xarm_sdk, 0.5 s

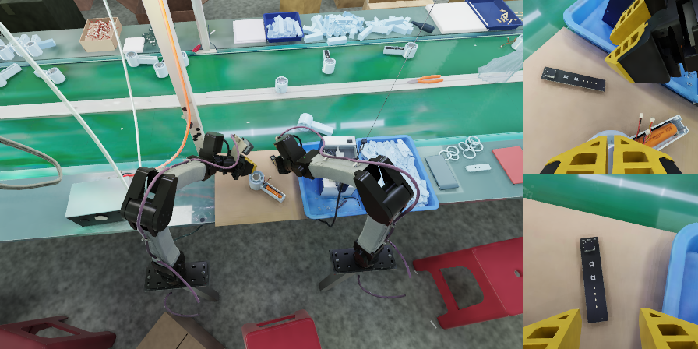R 368 -89 78, 60 13 -79, 25 -97 4, 33. L 339 30 106, 14 -85 -50, -85 -37 38, 0. Camera -171 28 962, 48 -3 -88, -8 -100 -2
right.set_servo_cartesian([367.7, -89.3, 77.8, 177.4, -37.5, 16.1])
right.set_gripper_position(301)
left.set_servo_cartesian([339.0, 30.3, 105.9, 143.0, -51.1, -36.4])
left.set_gripper_position(0)

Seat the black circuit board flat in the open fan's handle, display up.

right.set_servo_cartesian([389.6, -78.9, 62.9, 179.2, -38.7, 16.8])
right.set_gripper_position(306)
left.set_servo_cartesian([338.6, 30.5, 105.3, 142.8, -50.9, -36.1])
